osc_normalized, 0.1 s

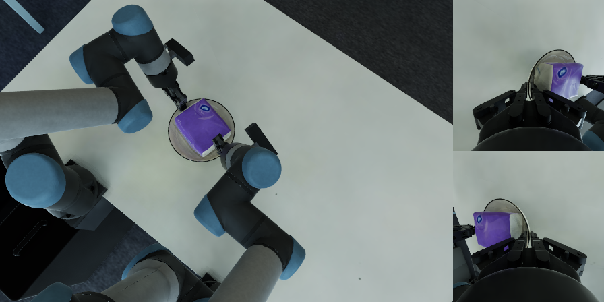R 337 -28 103, 9 41 -91, -18 -89 -42, 8. L 372 150 102, -8 -41 -91, -18 -89 42, 7. Camera 159 -178 1059, 19 15 -97, 62 -78 0

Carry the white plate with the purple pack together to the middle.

[0.022, -0.060, -0.056, 0.000, 0.000, 0.000, 0.99, 0.021, -0.060, -0.056, 0.000, 0.000, 0.000, 0.99]
